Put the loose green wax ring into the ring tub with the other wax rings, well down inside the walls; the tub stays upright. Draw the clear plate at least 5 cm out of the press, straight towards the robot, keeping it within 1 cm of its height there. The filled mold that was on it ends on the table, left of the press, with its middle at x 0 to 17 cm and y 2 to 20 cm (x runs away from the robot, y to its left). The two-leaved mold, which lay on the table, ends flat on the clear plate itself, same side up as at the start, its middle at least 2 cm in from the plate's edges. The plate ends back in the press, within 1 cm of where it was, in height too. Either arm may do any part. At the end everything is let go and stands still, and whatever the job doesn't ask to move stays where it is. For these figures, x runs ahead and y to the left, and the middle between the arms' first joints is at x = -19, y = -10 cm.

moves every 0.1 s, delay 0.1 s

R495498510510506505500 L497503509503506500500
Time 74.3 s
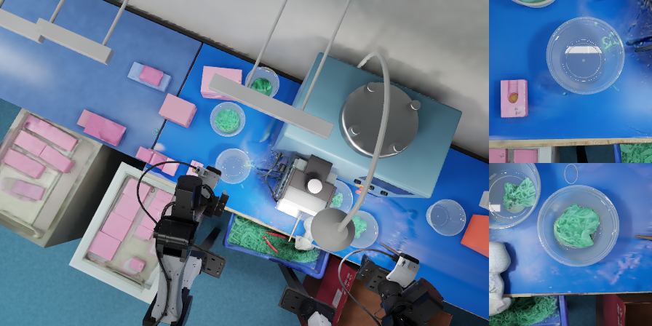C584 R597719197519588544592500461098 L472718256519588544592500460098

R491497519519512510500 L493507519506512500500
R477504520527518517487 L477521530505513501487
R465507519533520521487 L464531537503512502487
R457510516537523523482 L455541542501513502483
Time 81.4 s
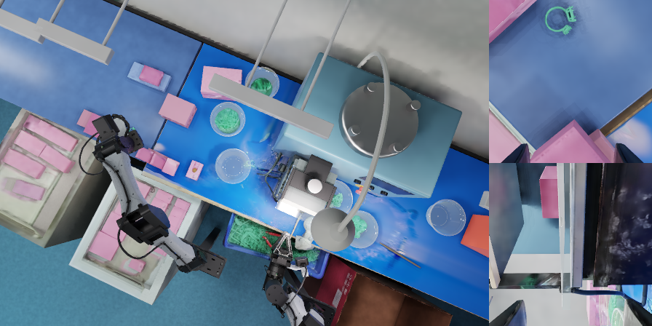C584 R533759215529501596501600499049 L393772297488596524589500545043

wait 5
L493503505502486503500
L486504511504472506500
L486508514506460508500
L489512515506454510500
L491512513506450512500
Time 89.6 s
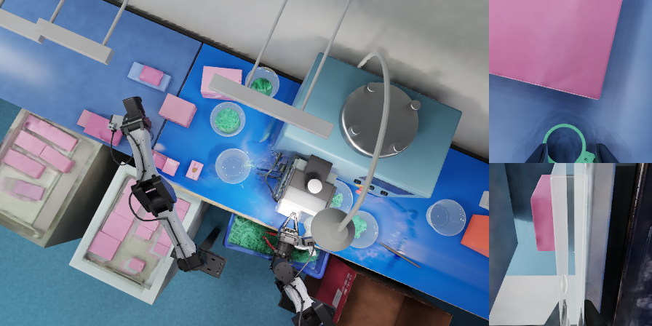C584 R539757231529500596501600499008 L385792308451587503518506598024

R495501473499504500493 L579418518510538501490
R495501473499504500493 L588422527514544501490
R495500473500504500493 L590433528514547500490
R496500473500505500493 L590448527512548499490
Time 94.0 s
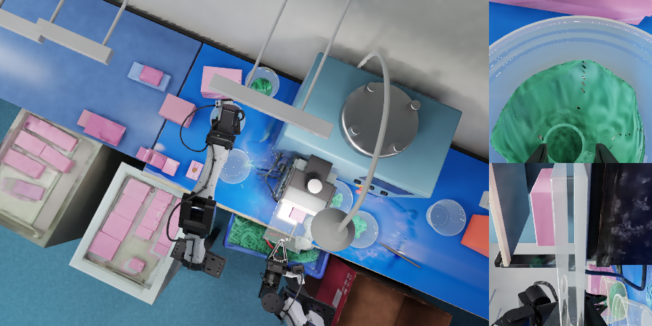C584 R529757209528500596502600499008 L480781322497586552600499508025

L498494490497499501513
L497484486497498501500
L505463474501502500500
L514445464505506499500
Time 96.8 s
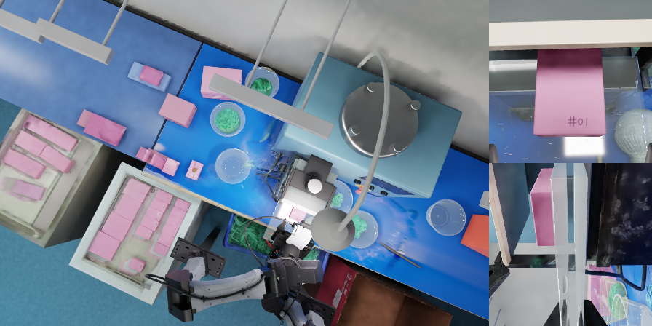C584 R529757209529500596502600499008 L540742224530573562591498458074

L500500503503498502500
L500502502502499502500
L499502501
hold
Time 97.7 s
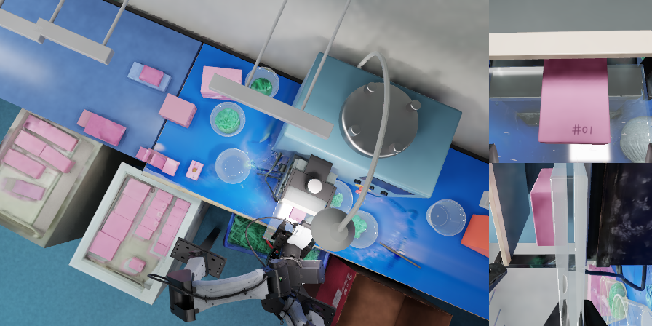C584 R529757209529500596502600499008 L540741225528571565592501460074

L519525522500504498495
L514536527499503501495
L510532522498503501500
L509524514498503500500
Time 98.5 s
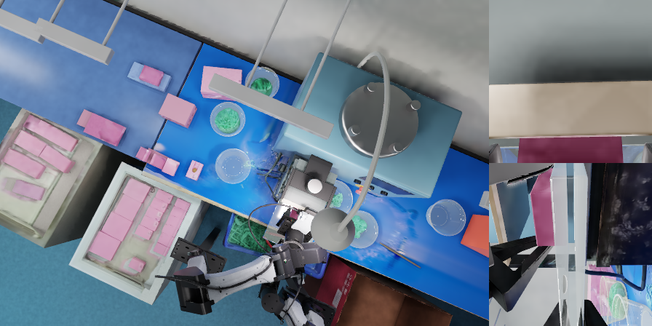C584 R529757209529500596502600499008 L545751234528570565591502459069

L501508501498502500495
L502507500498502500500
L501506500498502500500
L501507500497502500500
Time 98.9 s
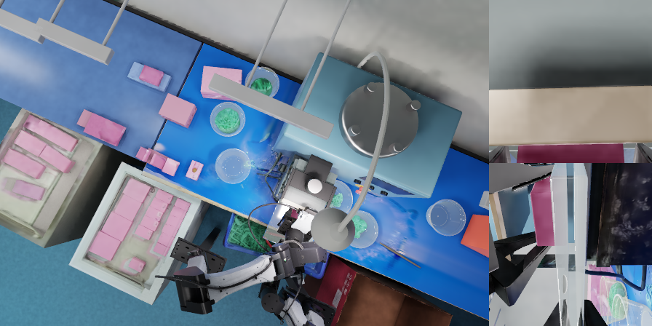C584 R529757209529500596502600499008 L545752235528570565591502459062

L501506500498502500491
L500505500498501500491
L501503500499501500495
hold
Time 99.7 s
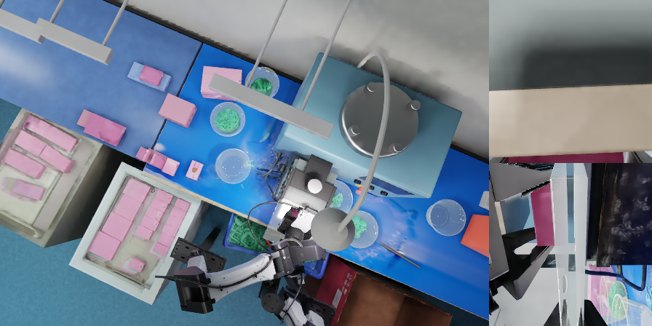C584 R529757209529500596502600499008 L546753235530572563590501457050

L499500500500500500489
L499500500500500500490
L499500500500500500490
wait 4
L488495492500499503490
L477490484499497505490
L459481476499499504490
L445472470500500502490
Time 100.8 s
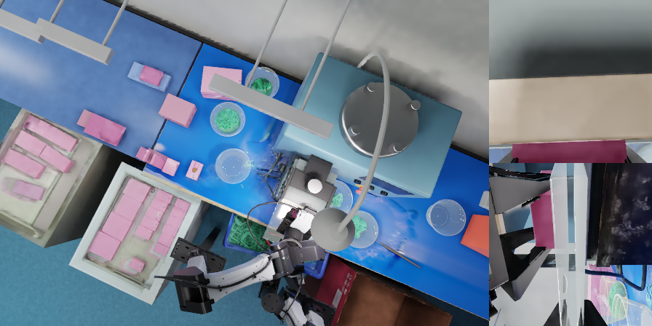C584 R529757209528500596502600499008 L543753233528573563591501458045

L435472477502503499490
L436473487502504495490
L439490506504504493490
L444504521505504491490
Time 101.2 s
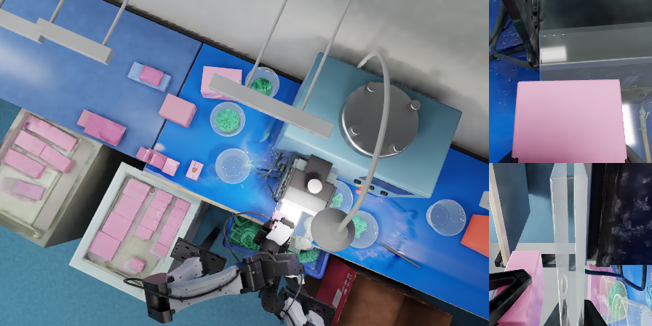C584 R529757209528500596502600499008 L523747226531572561589500454045

L456523536507501491490
L472531543509500489490
L489545539507501492490
L498553534506501493490
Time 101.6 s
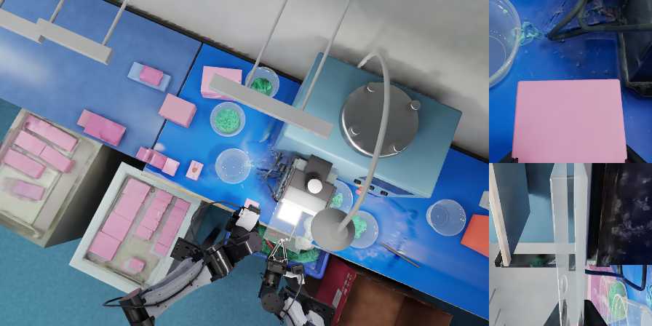C584 R529757209528500596502600499008 L501762237528571564592500461045

L507546523505503494490
L512537517505503494490
L517516514506504492490
L518505514507503492490
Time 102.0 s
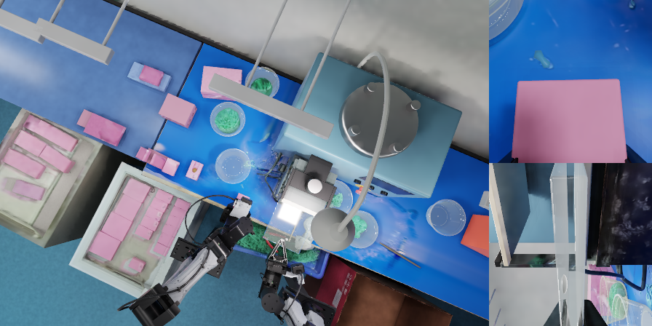C584 R529757209528500596502600499008 L495787240523576560592504461045

L517496513507501492490
L515495511506501493490
L513493509505501494490
L511493508505501494490
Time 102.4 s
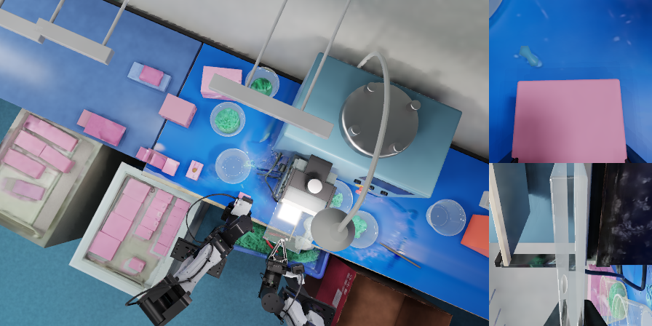C584 R529757209528500596502600499008 L496791241525575561592503460045

L510493507504500495490
L509494507503500496490
L508494506503500496490
L507494506503500497490
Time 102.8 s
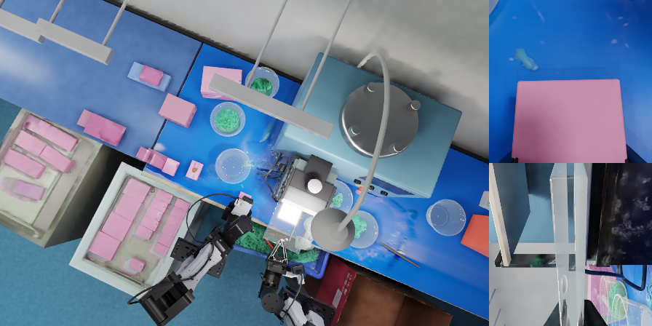C584 R529757209528500596502600499008 L497792241526574562591502460045

L507494505502500497490
L507493505502500497490
L507493505502500497490
L507493505502500497490
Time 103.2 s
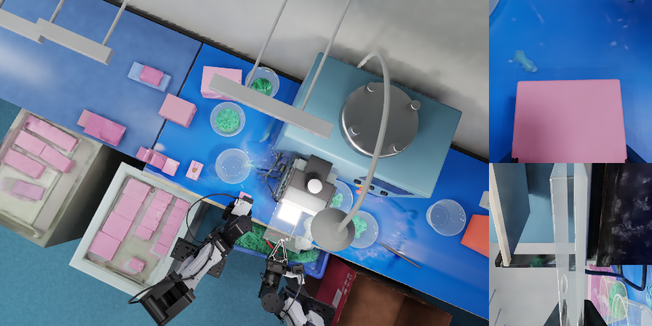C584 R529757209529500596502600499008 L497792241526573563591502460045

L507493504502500497490
L506493504
L506494504
L505494503
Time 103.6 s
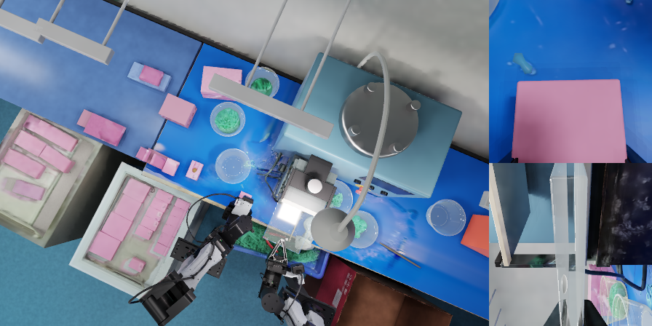C584 R529757209529500596502600499008 L497792242527573563591501460045

L505495503
L503496502
L502497501
hold
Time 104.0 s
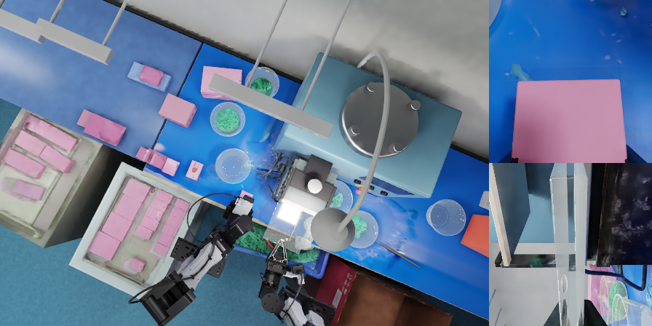C584 R529757209529500596502600499008 L498791242528572564591500460045

hold
hold
L495505496497500503524
L490511491494501507524
L490503486493505508517
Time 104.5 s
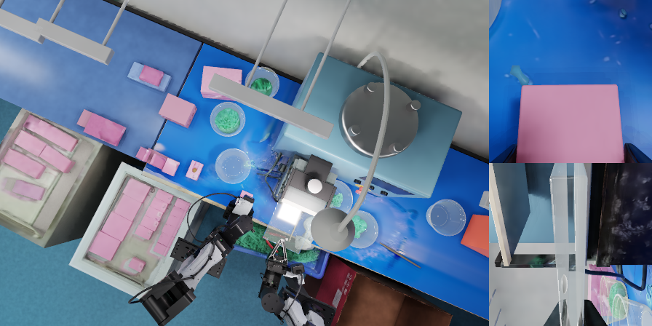C584 R529757209529500596502600499008 L498790243528572564591500459059

L489495481492508509500
L486477488495513504500
L481466495497516502500
L455472509498513503500
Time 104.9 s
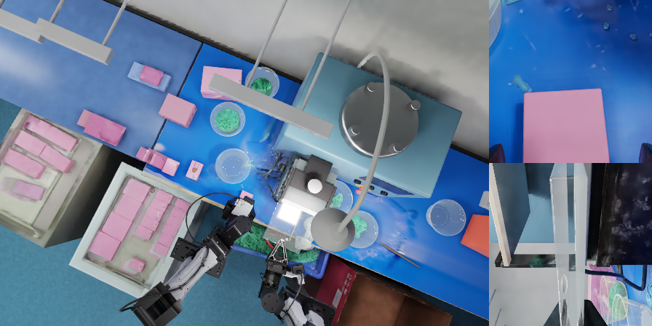C584 R529757209529500596502600499008 L497782242533571562589499455068

L438482516497510505500
L419506514487504510506
L417521507478503512506
L427520514472505511500
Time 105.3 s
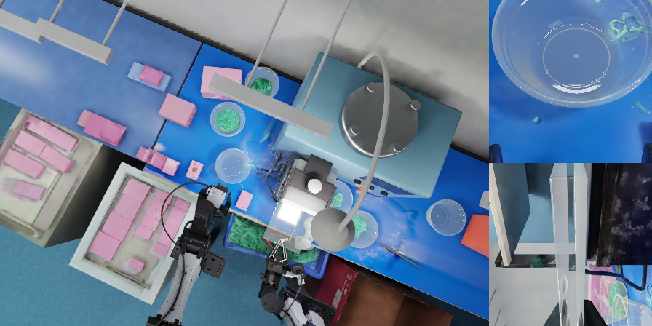C584 R529757209529500596502600499008 L472772254525571565593502463072

L435514523470506509500
L455509522476507505500
L468507515483506503500
L487511496487506500500
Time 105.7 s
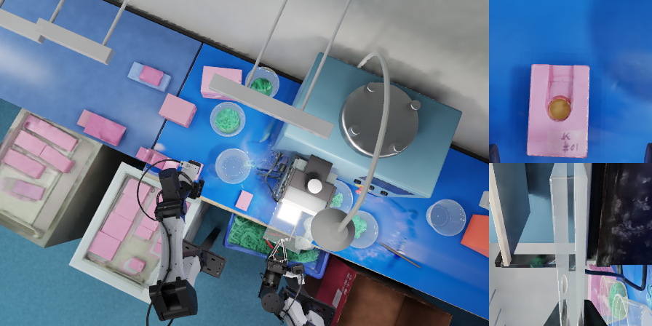C584 R529757209529500596502600499008 L448774268514587548594503467073

L499514486489505498500
L505512482491504498500
L506510484492503497500
L505509486493502497500
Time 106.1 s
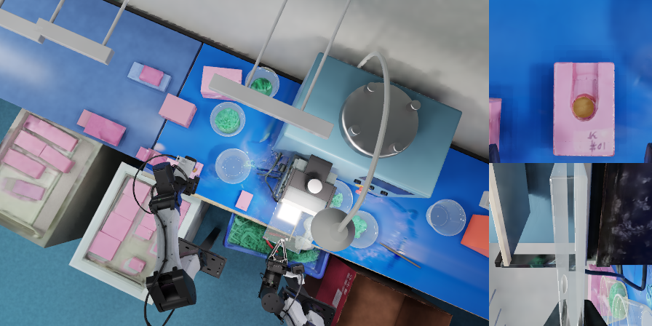C584 R529757209529500596502600499008 L445775269514589543593503464073

L505509488494502497500
L504508490495502498500
L503507493496501498500
L502505495497500499500
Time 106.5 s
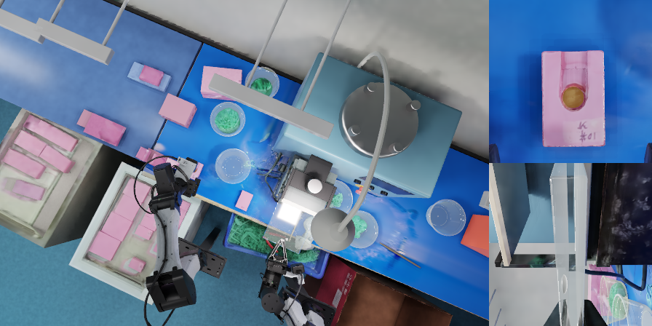C584 R529757209529500596502600499008 L446776266516591539593500462073

L501504497
L500502498
hold
hold
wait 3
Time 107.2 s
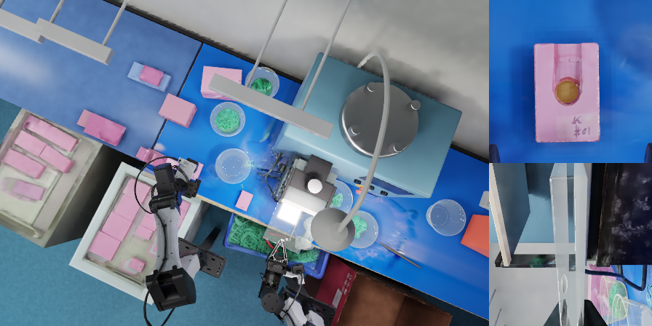C584 R529757209529500596502600499008 L446777265516591537593499462073

hold
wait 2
L499508514504499500500
L498516526507498501500
L502531527504498501500
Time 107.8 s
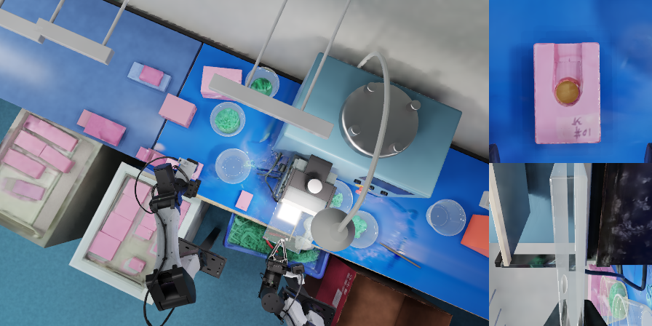C584 R529757209529500596502600499008 L446778266516591538593499463073

L506539523501499500500
L507531517501500501495
L505521514502500501495
L502509512503499502500
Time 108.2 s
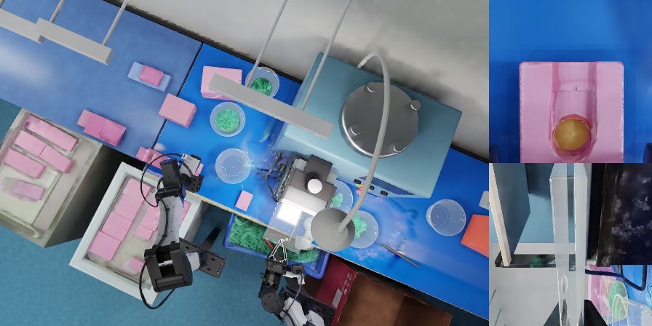C584 R529757209529500596502600499008 L448791270518592536593496463071

L501505510503499502500
L501503506501500502492
L501503504500500502492
L501502503
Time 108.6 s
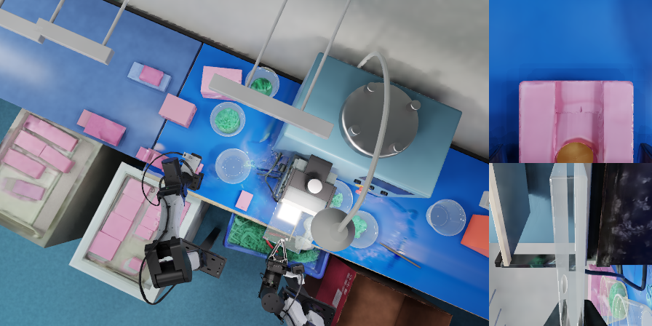C584 R529757209529500596502600499008 L448792272517591538593497464064

L501501503
L500500504
L500500504
L500500504501500502491
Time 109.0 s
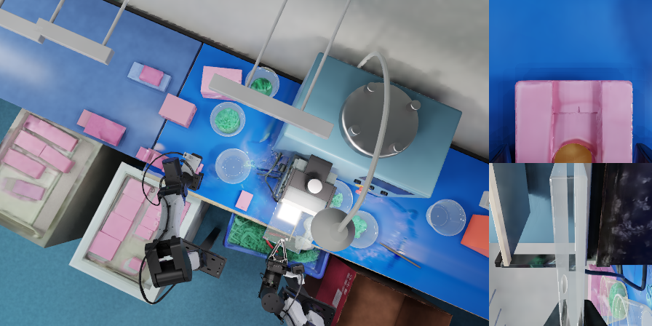C584 R529757209529500596502600499008 L448793272517591537593497464062

L499499504501500501491
L499498503501500501495
L499498502
L499498502
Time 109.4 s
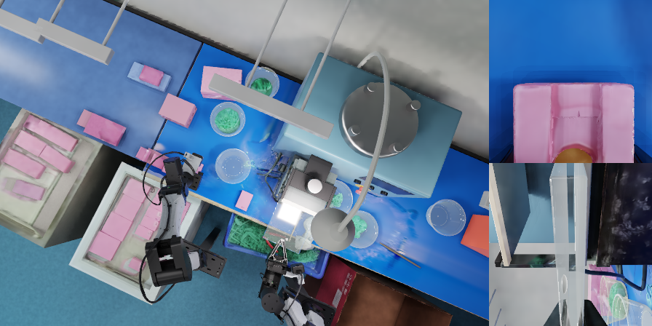C584 R529757209529500596502600499008 L448793272516592537593498464054

L500498502
L500498502501500500481
L500499501501500500481
L500499501501500500489
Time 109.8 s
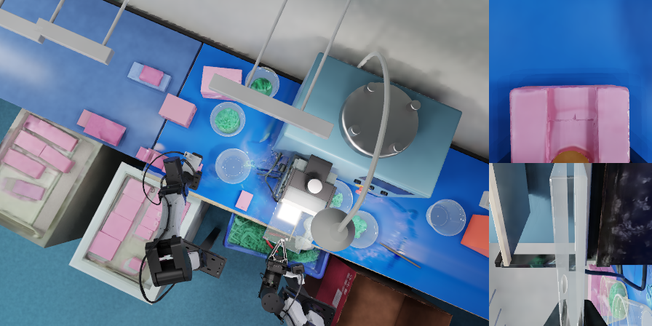C584 R529757209529500596502600499008 L448793272516591537593499464046

L500499501501500500490
L500499501501500500490
hold
hold
hold
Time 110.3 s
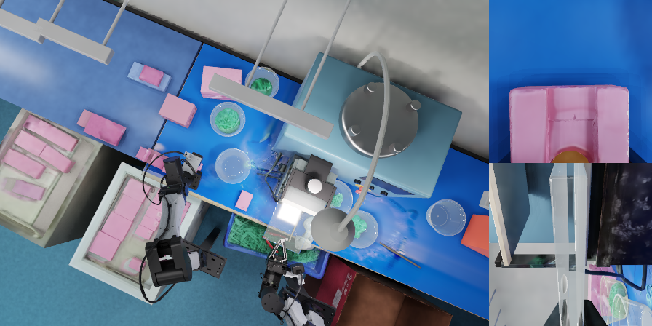C584 R529757209529500596502600499008 L448793273516591538593499464045

hold
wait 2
L503494482495498499490
L506488466490497498490
L514469451490495498490
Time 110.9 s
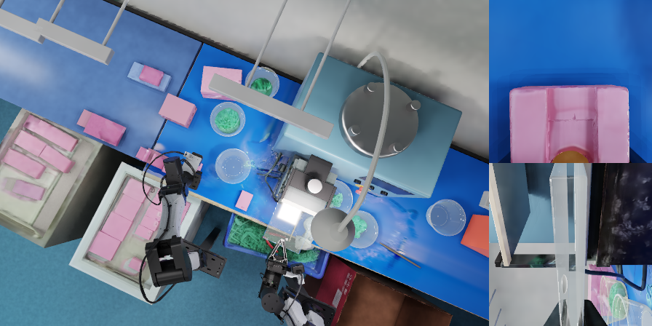C584 R529757209529500596502600499008 L448792272516592537593499464045

L521454442491494499490
L532448440494493501490
L537449439494491501490
L543457441493490501490
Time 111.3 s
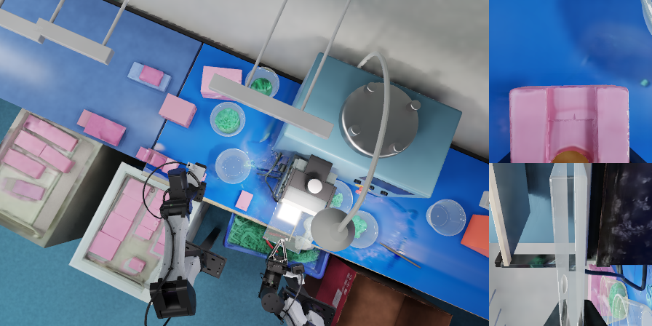C584 R529757209529500596502600499008 L456774260514591539594499467045

L544461445493489502490
L548460453495489502490
L551457461499489502490
L555460465500490502490
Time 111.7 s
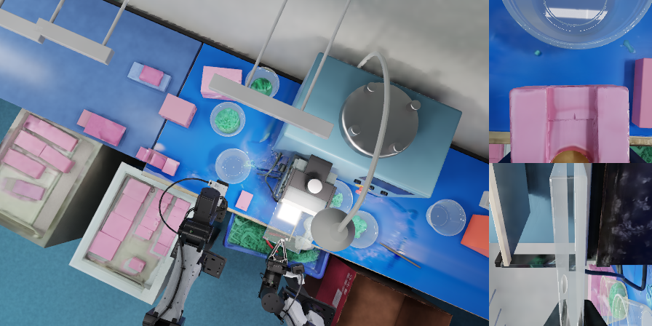C584 R529757209529500596502600499008 L477760244515592537594498465045

L557463468500491502490
L560469472500492502490
L563474476501493502490
L569480480502494502490
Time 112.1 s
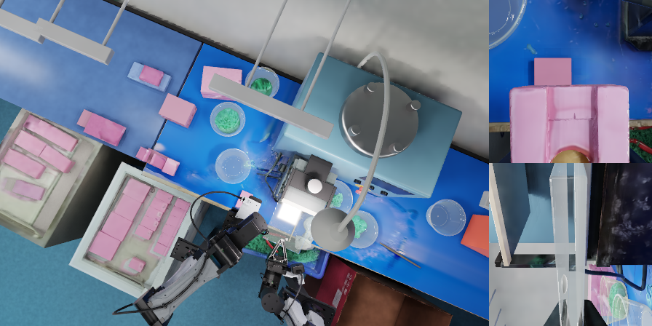C584 R529757209529500596502600499008 L503748233518591536592497460045

L574485484503496501490
L566496491503496501490
L557506495503497501490
L535513501503496502490
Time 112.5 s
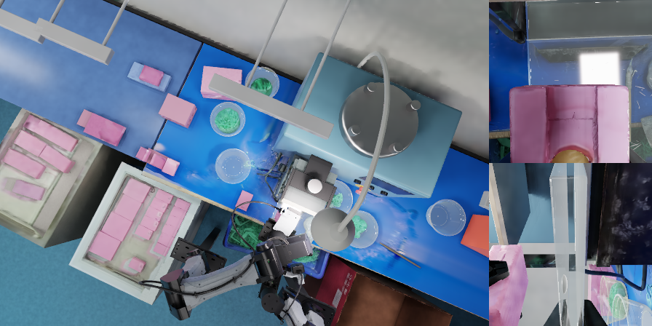C584 R529757209529500596502600499008 L530745225520592535590497457045

L522515505504497502490
L509512507504497502490
L504509507504498501490
L500509507504498502490
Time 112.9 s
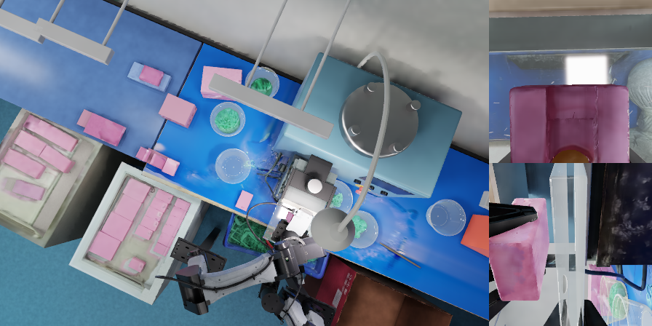C584 R529757209529500596502600499008 L538750225519592535591497459045

L498510506503498503490
L496510506503498504490
L495509506503499504490
L494509505503499504490
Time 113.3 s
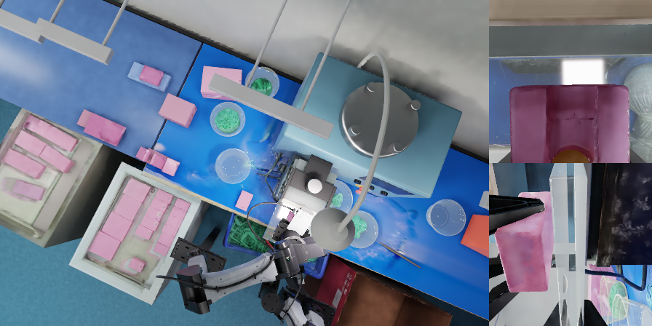C584 R529757209529500596502600499008 L539752225520591535591496459045

L494507505503499504490
L495505505503499504490
L495503506503499504490
L495503505503499504490
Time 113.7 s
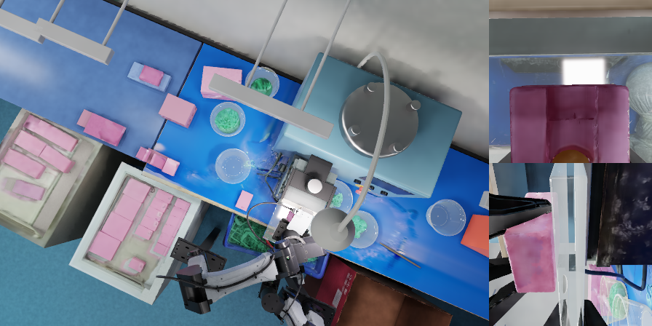C584 R529757209529500596502600499008 L539753225519592535591497459045

L495503505503499504490
L495503503502499503490
L496502502
L496502500
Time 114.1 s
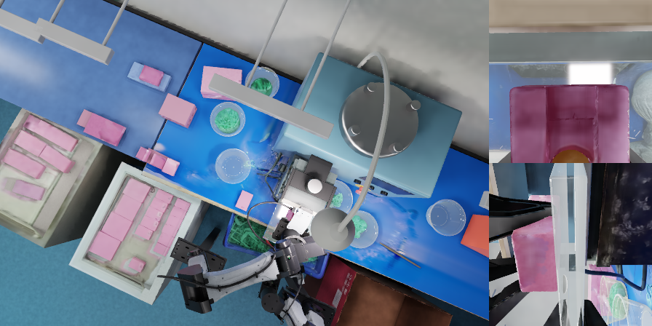C584 R529757209529500596502600499008 L538753226517591538592499460045

L497502500
L498501499
hold
hold
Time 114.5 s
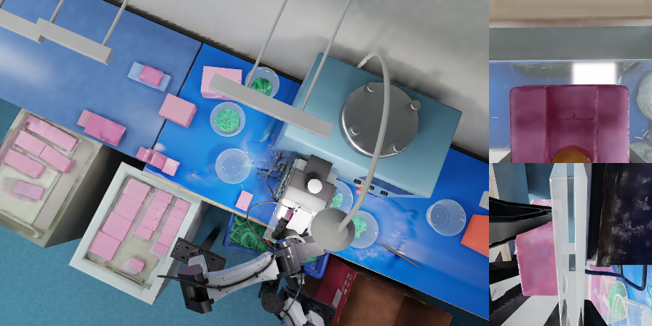C584 R529757209529500596502600499008 L537753226516591538592501460045

hold
hold
L497501499499500502524
L493502498499499503524
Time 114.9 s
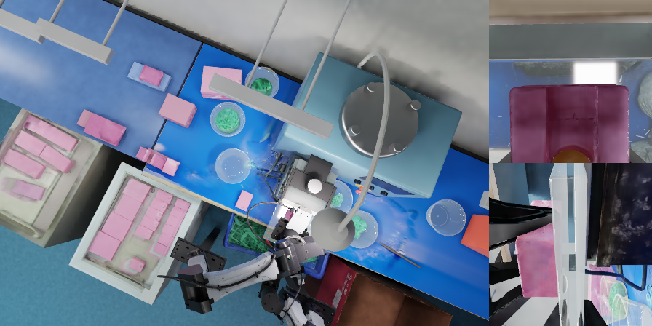C584 R529757209529500596502600499008 L537753226515591538592501460048

L488494494498499505516
L485485490498499506500
L486466486499502503500
L488450484500504499500
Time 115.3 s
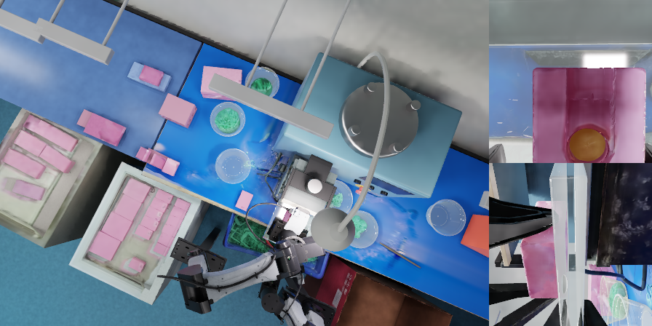C584 R529757209529500596502600499008 L534752225511592537592505461067

R498500501500499500493 L473449492500505498500
R495500501500497500493 L456451499500504497500
R497500507500496500493 L440460507500502498500
R499501513500496500493 L434467514499500498500
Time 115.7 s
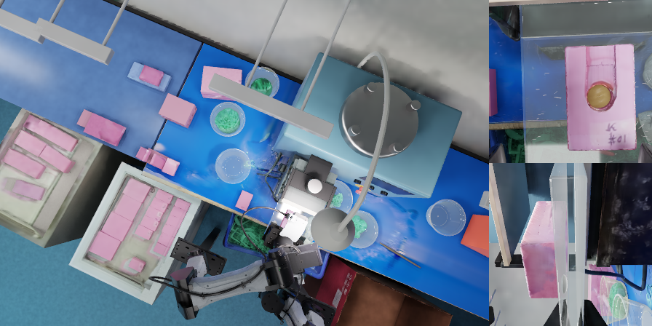C584 R529757209528500596502600499008 L528738224515591538591503458067

R502501521500496500493 L445481512498500500500
R505501527500496500493 L460489507497501500500
R506500530499497499493 L481496499497503500500
R506500530499497499493 L492500496497504500500
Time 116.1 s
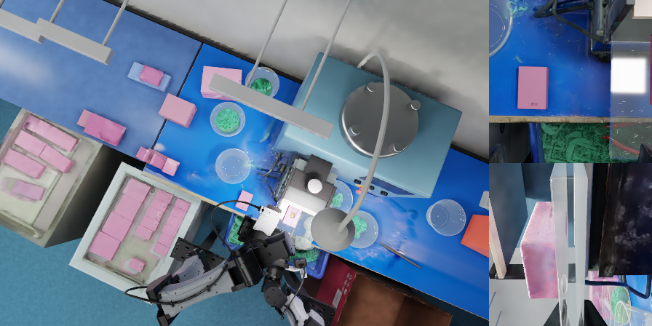C584 R532757215528500596501600499008 L511730229514590541593502463067

R505501530499496499493 L497500494497504499500
R506502530499496499493 L498500494497503499500
R507502530499497499493 L499499495498503498500
R508502530 L499498495498502498500
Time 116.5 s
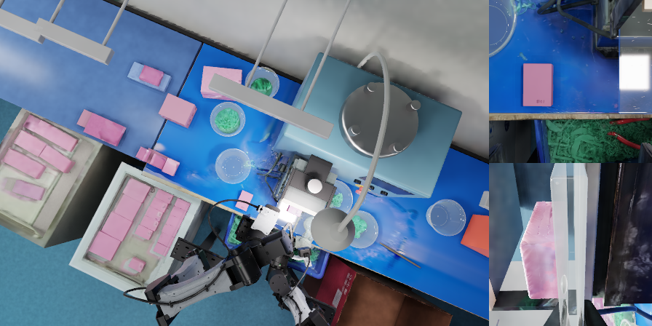C584 R536757224529501596500600499008 L510730229514591540592503461067

R508502526499499498493 L499498496498502498500
R508502523 L499498498
R505502517
R505502513499500499493
